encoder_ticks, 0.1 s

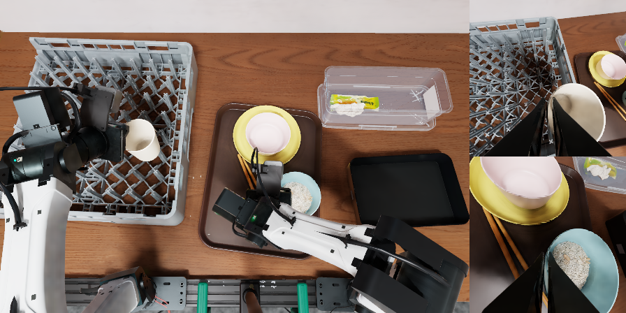R joints 61 100 49 -34 42 60, 243 -62 44, 60 -28 -75, -14 -96 24, 6. L joints 14 72 61 -45 22 21, 327 272 215, 60 -21 -77, -24 -97 7, 9. Camera 63 34 791, 34 1 -94, 0 -100 -1
2739,3190,2606,1660,2524,2733,6,2209,2868,2746,1535,2294,2282,9

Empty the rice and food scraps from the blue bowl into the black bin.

2738,3143,2656,1561,2518,2733,0,2209,2868,2746,1535,2294,2282,0
